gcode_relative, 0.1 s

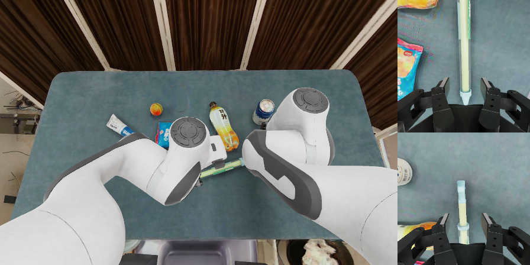R 466 -219 139, 0 0 -100, -94 -33 0, 47. L 380 22 137, 0 0 -100, -94 -34 0, 48. Camera 220 -12 859, 38 3 -93, 7 -100 -1

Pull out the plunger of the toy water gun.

T1 G91 G1 X0.6 Y0.1 Z-2.4 A0.0 B-0.2 C0.0 S48.0
T2 G91 G1 X0.1 Y-1.5 Z-3.5 A0.0 B-0.1 C0.2 S48.0
